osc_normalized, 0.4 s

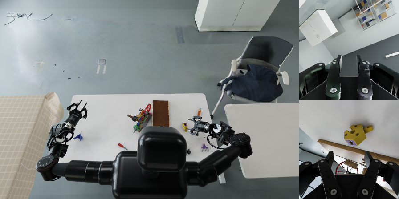R 405 -297 93, 45 56 -70, -89 22 -40, 67. L 463 455 279, 95 -31 1, 26 83 50, 33. Camera -134 13 1267, 54 -1 -84, 1 -100 2

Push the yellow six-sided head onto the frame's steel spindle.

[0.007, -0.011, -0.122, -0.183, -0.126, 0.535, -0.55, 0.000, 0.000, 0.000, 0.000, 0.000, 0.000, 0.22]
